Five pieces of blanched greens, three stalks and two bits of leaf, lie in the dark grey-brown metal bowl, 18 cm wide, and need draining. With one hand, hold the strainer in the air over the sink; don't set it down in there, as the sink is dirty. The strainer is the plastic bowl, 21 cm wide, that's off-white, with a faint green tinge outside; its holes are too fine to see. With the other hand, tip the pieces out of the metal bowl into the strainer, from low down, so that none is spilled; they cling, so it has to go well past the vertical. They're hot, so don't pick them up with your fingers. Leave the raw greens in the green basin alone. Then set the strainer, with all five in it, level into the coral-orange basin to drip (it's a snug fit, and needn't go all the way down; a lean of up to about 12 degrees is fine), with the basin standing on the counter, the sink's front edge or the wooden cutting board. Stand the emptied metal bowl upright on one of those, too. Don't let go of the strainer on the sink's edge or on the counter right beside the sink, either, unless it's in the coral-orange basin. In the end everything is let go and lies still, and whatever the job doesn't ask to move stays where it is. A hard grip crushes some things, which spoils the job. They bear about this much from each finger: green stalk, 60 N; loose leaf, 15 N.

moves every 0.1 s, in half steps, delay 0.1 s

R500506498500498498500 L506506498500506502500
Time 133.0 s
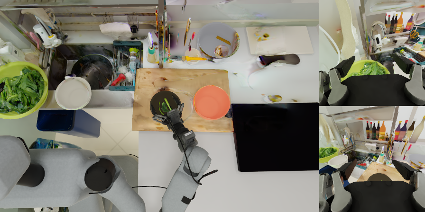C574 R505697316462526589592501539101e501714177 L312697344518527595598500482100e274707186

R502512496498496494500 L512514494500510506500
R504526492494490488493e512442484 L522528488500518512493e502456480
R506536488494486484493e516428482 L534540484500528514493e498446480
R510544486492486484490 L532550482498530516490
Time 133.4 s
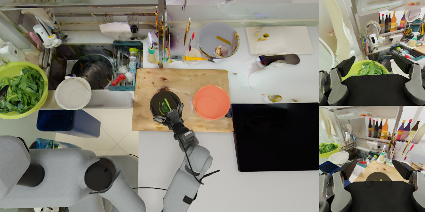C574 R505701315458531585589494546096e502709176 L318701341530527591594508467095e274703184

R510542486492486484493 L532548484498530518494
R508540486492486482491 L536546482498530518491
R506540486494486482493 L538544482498532516494
R506540488494484482491e516462506 L538546482498532516491
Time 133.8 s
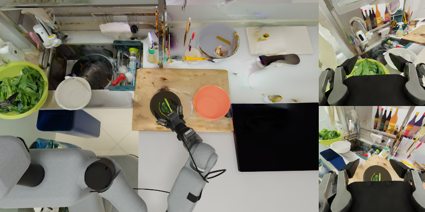C574 R506709312454541579582485556086e506702177 L327710336547532582582520446085e272697186

R508540488492484484493e518456506 L536546484498530516494
R508542486492486484491 L536546484498532516491
R508540486494486482493 L538546484500532518494
R506540486494484482491 L536546484500530518491
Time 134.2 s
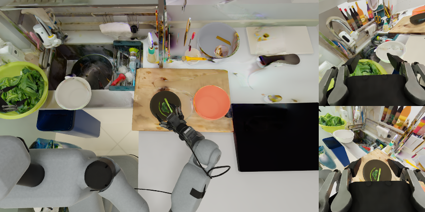C574 R508716309451551571572477566076e509695178 L335720332560539570563530429075e267693192

R506538486492484482493e514454508 L540544480498532516493
R506538486492486482491e512446506 L538544482498532516491
R508540486492486482494 L538544482500532518494
R508540486494484482491 L540544482500532518491
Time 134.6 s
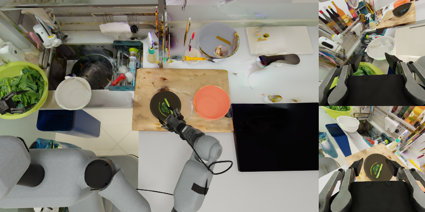C574 R509724307451561562560472575066e511688180 L343729326569548554540537416065e262690202

R506538486494484482493 L540544482500532518494
R506540486494486484490e510460510 L540544482498532518491
R504540486494484484493e510458510 L540544480498532516494
R506540484492484482491 L538542482500532516491
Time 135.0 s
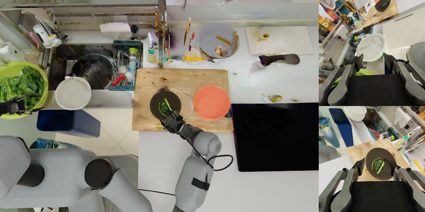C574 R510732305452569554547468582055e514684182 L352738322573557537514541410055e257687214

R504532488494486484494 L532538484500528516494
R502520492496492490500 L524526488500520510500
R500518492496492492494 L520522490498516508494
R502518492496492490494 L516522492498514508494
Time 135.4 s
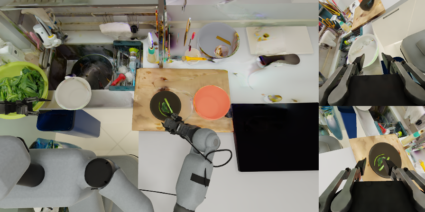C574 R511737303455575548538467586049e515681184 L357744318573564525495542409048e255684225

R500516494498494492500 L516520492500514508500
R500512496498494494500 L512518492500512506500
R500510496498494496500 L510514494500508504500
R500508496 L506510496500506504500
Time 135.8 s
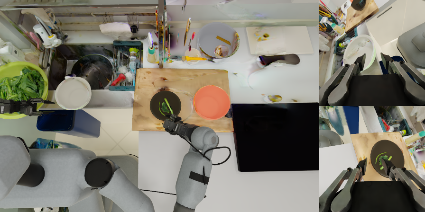C574 R511739302457578545533467589045e516680185 L359747317572567519485542410044e255683231

R502508496498498496500 L506508496498506504500
R502510496 L508508496498506504500
R498508496498496496500 L506508498500504502500
R500508496 L506510498500506502500
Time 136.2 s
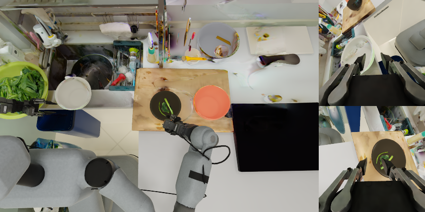C574 R511741302458579544531467589045e516680185 L361749316571568516481541411044e255682235

R498506498 L504508498
L502504500
hold
hold
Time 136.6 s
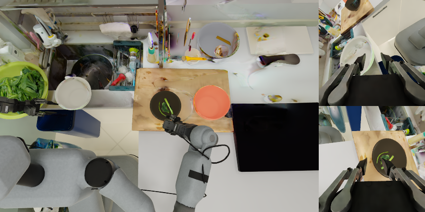C574 R511741301458580543530467590045e516680186 L361750316571569515479541411044e255682237

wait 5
R496512502 L512506504
R490522504 L524510510500500502500
R480536506 L540522512
R478542508500498498500 L548528512
R482532504 L536522504
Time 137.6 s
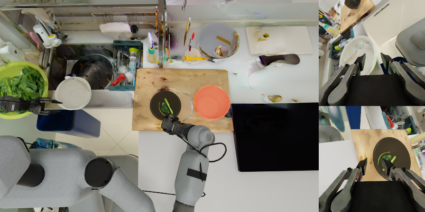C574 R509748303459580543529467590045e517680186 L368753319570569515479541411044e255681244

R484524506 L526520500
R486522508e506518506 L522522502
R486520508e504522506 L522524500
R490514510 L518518502
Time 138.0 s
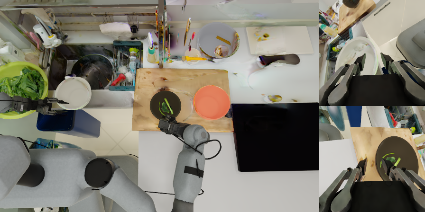C574 R506753304459580543528467590045e517682187 L373758319571569515478541411044e256681250

R492512508 L512514502
R494510504 L508512502
R494508504 L508510502
R496506506 L508508502
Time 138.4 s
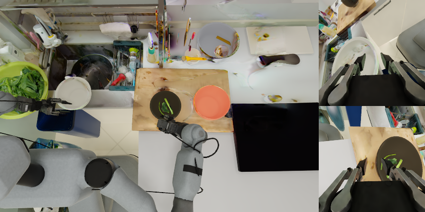C574 R504755305458580543528467590045e518683188 L375760320571569514478541411044e256681254

R496506506 L506508502
R496506504 L506510500
R496506504 L506508500
R498504502500500500460e500512502 L504504500500498500460
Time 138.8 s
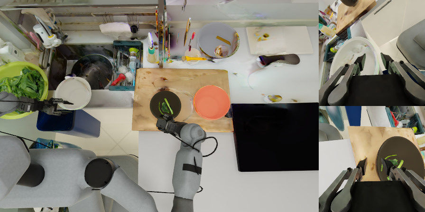C574 R504756306458580543528467590045e518683189 L377762320570569514478540411044e257681255

R500500502500500500460e500512500 L500500502500498500460
R502498502500500502468 L500500498500500500468
R502498500500502502487 L500500498500500500488
R502498500500502500494 L502498500500500500491
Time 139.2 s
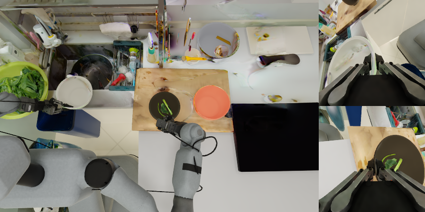C574 R503757306458580543528467590007e519684189 L377762320570569515479541411010e257681256

R502500500500500500494 L502498500500500500491
R502500502500500500494 L500500500500500500491
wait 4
R500488500 L500492500
R500478500 L500486500
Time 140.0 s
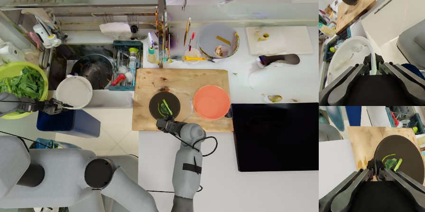C574 R503756306458580542528468590007e519684189 L377762320570570515479540411010e257681256

R492456508 L500472500
R486442514502496500494 L500460504
R468446528504490500494 L508458514
R456458540504488498494 L514460520502498500491
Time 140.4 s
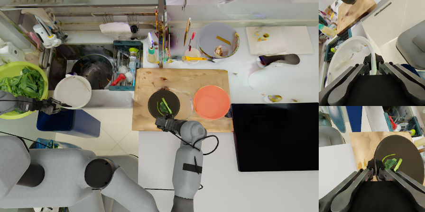C574 R501748308457580541527468591007e520684192 L377756320570570514479539411010e257680256

R448464542502486498494 L520468526502496500491
R446466540502486500494 L522474530504496500491
R446468540502486500494 L524478532504496500491
R448470540502488500494 L524478534502494498491
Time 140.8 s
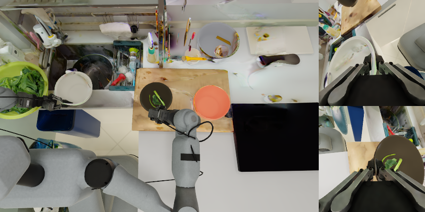C574 R490742317454580537518468593007e526685202 L382751324569570517481540410010e258679260

R448470542502488500494 L526480536502494498491
R448470542502486500494 L524484538502494500491
R448468542502486500494 L526486538502494500491
R450468542502488500494 L526488538502494500491
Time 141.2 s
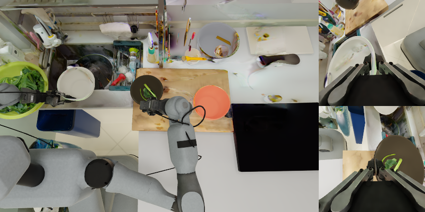C574 R479737325450580532509468594007e530685215 L387749331569570520486540409010e261678267

R450468542502488500494 L526490536502494498491
R450470542502486500494 L526492536502494498491
R450470544504486500494 L524496536500494500491
R452472546504486498494 L526496536500494500491
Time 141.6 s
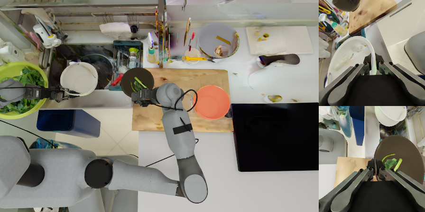C574 R469731334448580528500467594007e533684230 L392748338568570523489540409010e264677275

R454476548508482494494 L526496538502494500491
R456478552512478490494 L526498536502494500491
R458482554516476486494 L526498536502494498491
R458484558518474484494 L526496536500494498491
